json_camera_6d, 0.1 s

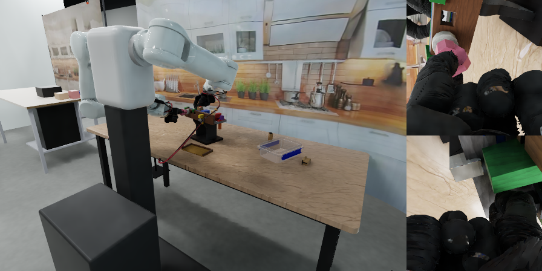R -46 -156 1379, -54 83 10, 2 13 -99, 0, tips 6 -143 186, -3 -153 183, 6 -121 124, 17 -127 123, 27 -118 106. L -130 -141 1315, 76 -28 58, -42 47 78, 5, tips 6 126 191, -6 148 196, 3 115 136, 20 117 137, 34 114 113. Camera 485, 0 -94 -34
{"right": {"position": [-0.046, -0.156, 1.379], "rotation": [0.839, 0.536, 0.092, 0.025, 0.132, -0.991], "gripper": 0.000, "thumb": [0.006, -0.143, 0.186], "index": [-0.003, -0.153, 0.183], "middle": [0.006, -0.121, 0.124], "ring": [0.017, -0.127, 0.123], "little": [0.027, -0.118, 0.106]}, "left": {"position": [-0.130, -0.141, 1.315], "rotation": [0.489, 0.839, -0.240, -0.423, 0.469, 0.776], "gripper": 0.005, "thumb": [0.006, 0.126, 0.191], "index": [-0.006, 0.148, 0.196], "middle": [0.003, 0.115, 0.136], "ring": [0.020, 0.117, 0.137], "little": [0.034, 0.114, 0.113]}}

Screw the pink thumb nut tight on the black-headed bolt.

{"right": {"position": [-0.046, -0.156, 1.379], "rotation": [0.840, 0.535, 0.093, 0.026, 0.131, -0.991], "gripper": 0.000, "thumb": [0.005, -0.143, 0.186], "index": [-0.003, -0.153, 0.184], "middle": [0.006, -0.121, 0.123], "ring": [0.017, -0.127, 0.123], "little": [0.027, -0.118, 0.106]}, "left": {"position": [-0.130, -0.137, 1.314], "rotation": [0.416, 0.900, -0.132, -0.494, 0.346, 0.798], "gripper": 0.000, "thumb": [0.005, 0.126, 0.192], "index": [-0.006, 0.148, 0.196], "middle": [0.003, 0.115, 0.136], "ring": [0.020, 0.117, 0.137], "little": [0.033, 0.114, 0.113]}}
